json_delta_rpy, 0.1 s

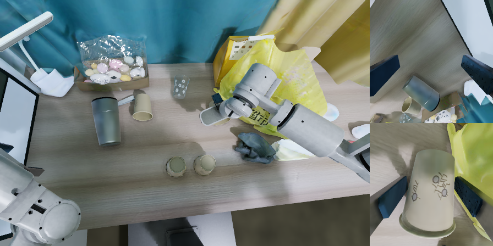R 569 -143 35, 34 -15 -93, 28 -93 25, 69. L 412 429 178, 2 1 -100, 64 77 2, 94. Camera 312 75 704, 30 -12 -94, -10 -99 10

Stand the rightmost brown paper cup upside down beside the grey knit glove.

{"right": {"grip": 0.67}}
